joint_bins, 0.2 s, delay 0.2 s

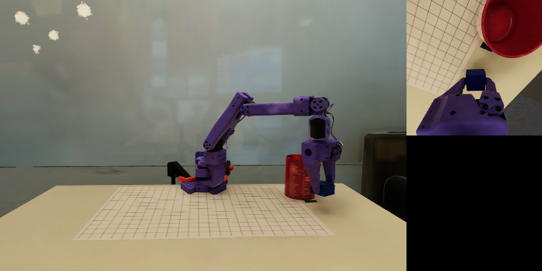R joints -64 34 -37 90 63, 108 237 51, 1 4 -100, -57 82 2, 31. Camera 657 56 213, -99 -8 -12, -8 100 0

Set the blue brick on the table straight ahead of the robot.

160 129 128 126 141 0
